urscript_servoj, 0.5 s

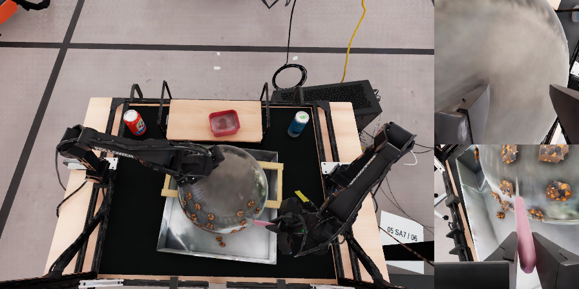R joints 50 77 53 -29 37 73, -189 -165 166, 3 77 -63, 82 -38 -43, 11. L joints -9 100 92 -52 -19 -120, -18 24 206, 25 -52 -82, 35 -74 57, 49. Camera -294 -9 1026, 40 2 -91, 3 -100 -1
servoj([0.8670, 1.3495, 0.9178, -0.4977, 0.6445, 1.2794]) # right
rq_move(219) # right
servoj([-0.1651, 1.7483, 1.5991, -0.9106, -0.3330, -2.0891]) # left
rq_move(99) # left

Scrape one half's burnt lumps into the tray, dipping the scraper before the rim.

servoj([0.8391, 1.4177, 0.9817, -0.4838, 0.6328, 1.2512]) # right
rq_move(255) # right
servoj([-0.1623, 1.7576, 1.6032, -0.9223, -0.3250, -2.0900]) # left
rq_move(96) # left
